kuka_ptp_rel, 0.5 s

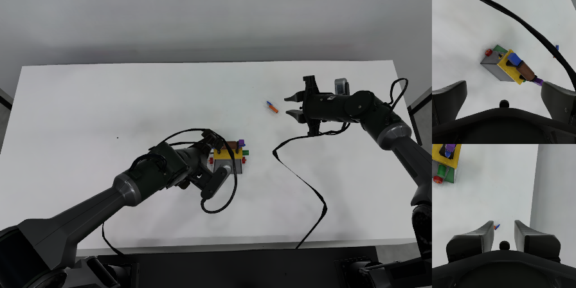R joints 3 100 -67 40 35 55, 415 -146 246, 47 48 -74, 80 13 59, 26. L joints -44 87 -56 13 38 84, 279 83 231, 39 -23 -89, 61 -65 44, 98. Camera 20 38 954, 38 2 -93, -1 -100 -2

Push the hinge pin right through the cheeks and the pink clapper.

R: GRIP(25.9)
L: PTP_REL {A1 -7.82, A2 7.63, A3 0.62, A4 21.29, A5 1.71, A6 -8.85}
L: GRIP(99.3)
